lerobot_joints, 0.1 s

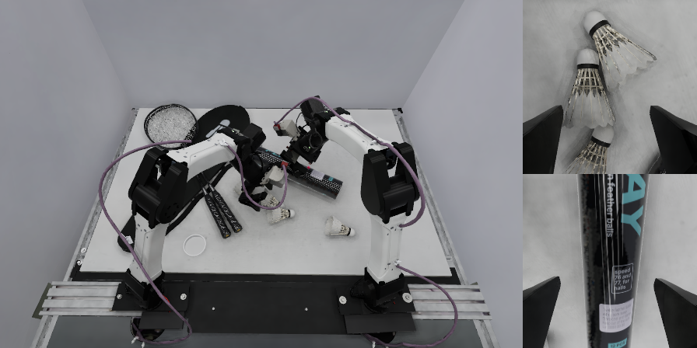R joints 17 117 96 -51 -18 -39, 405 -130 90, 18 38 -91, 89 -45 -1, 86. L joints -36 120 93 -56 42 74, 292 -5 72, -30 -59 -75, -91 40 4, 86. Camera -163 -7 854, 57 1 -82, 1 -100 -1
{"right_j1.pos": 17.4, "right_j2.pos": 117.3, "right_j3.pos": 96.5, "right_j4.pos": -50.7, "right_j5.pos": -17.6, "right_j6.pos": -38.8, "right_grip.pos": 100, "left_j1.pos": -35.5, "left_j2.pos": 120.0, "left_j3.pos": 93.2, "left_j4.pos": -55.8, "left_j5.pos": 41.7, "left_j6.pos": 74.1, "left_grip.pos": 100}

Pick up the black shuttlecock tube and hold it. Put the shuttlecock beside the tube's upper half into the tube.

{"right_j1.pos": 17.1, "right_j2.pos": 119.1, "right_j3.pos": 90.1, "right_j4.pos": -41.9, "right_j5.pos": -17.5, "right_j6.pos": -38.8, "right_grip.pos": 100, "left_j1.pos": -36.8, "left_j2.pos": 117.9, "left_j3.pos": 87.0, "left_j4.pos": -44.2, "left_j5.pos": 35.6, "left_j6.pos": 72.1, "left_grip.pos": 100}
